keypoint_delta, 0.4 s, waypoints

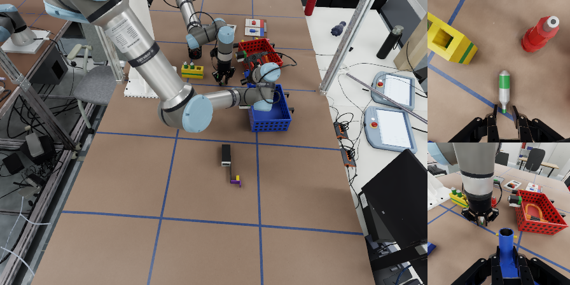R 192 880 1020, -14 72 68, 92 -15 36, 29. L 66 998 1127, 0 100 0, 90 0 44, 35. Camera 1014, 1 82 58, 100 -1 0

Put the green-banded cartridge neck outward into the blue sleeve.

R501500500526496508472505488 L499502499495500499503499503
